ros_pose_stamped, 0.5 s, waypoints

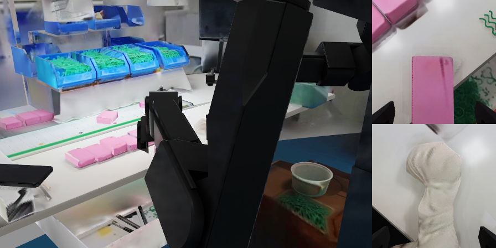R 376 -135 29, 30 25 -92, 67 -74 1, 83. L 341 129 26, 43 -35 -83, -62 -78 1, 73. Camera -278 641 405, 68 -64 -37, -68 -73 1
right_pose: {position: {x: 0.3756, y: -0.1352, z: 0.0290}, orientation: {x: -0.914, y: -0.353, z: -0.188, w: 0.066}}
right_gripper: {position: 0.0829}
left_pose: {position: {x: 0.3413, y: 0.1289, z: 0.0256}, orientation: {x: 0.904, y: -0.313, z: 0.273, w: 0.100}}
left_gripper: {position: 0.0734}

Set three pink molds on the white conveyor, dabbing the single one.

right_pose: {position: {x: 0.3797, y: -0.1339, z: 0.0072}, orientation: {x: -0.917, y: -0.348, z: -0.183, w: 0.065}}
right_gripper: {position: 0.0835}
left_pose: {position: {x: 0.3434, y: 0.1276, z: 0.0082}, orientation: {x: 0.907, y: -0.313, z: 0.265, w: 0.095}}
left_gripper: {position: 0.0742}
